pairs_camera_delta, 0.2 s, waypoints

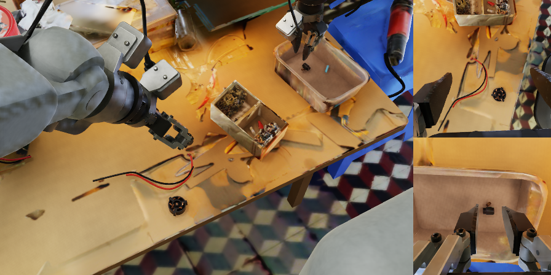R 217 -194 1028, 6 50 86, -63 -65 42, 28. L -56 -16 748, 32 19 93, 73 58 -37, 79. Camera 845, 0 -54 -84

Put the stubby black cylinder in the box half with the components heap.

R: position x=+15 y=-12 z=+7 rotation rx=+0.0 ry=+0.9 rz=+1.1 grip=+1 | L: position x=+0 y=+0 z=+0 rotation rx=+0.0 ry=+0.0 rz=-0.1 grip=+1
